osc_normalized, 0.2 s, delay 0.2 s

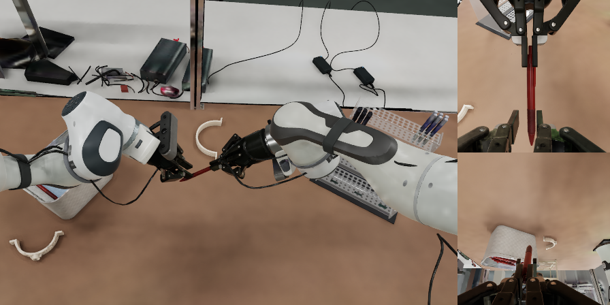R 495 -57 304, -2 77 -64, -100 -3 -1, 9. L 497 18 273, 1 -65 -76, -100 -2 1, 25. Camera -10 -6 1097, 57 -9 -82, -3 -100 9

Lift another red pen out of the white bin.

[0.051, -0.142, 0.017, -0.116, 0.049, -0.061, 1.00, 0.014, 0.141, -0.015, 0.055, -0.029, -0.037, 0.43]
